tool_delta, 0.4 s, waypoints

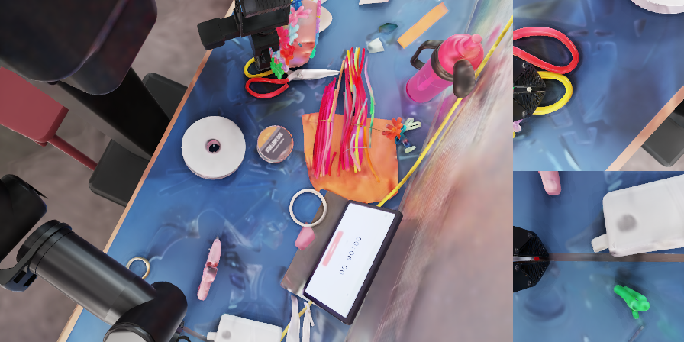R -178 861 -196, 0 100 0, -40 0 -92, 4. L 12 845 424, 1 100 0, -29 0 96, 4. Camera 875, 0 98 18, 100 0 0

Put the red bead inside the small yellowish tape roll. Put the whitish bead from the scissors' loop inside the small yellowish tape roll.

R502494498500500500498 L519460472499500495498
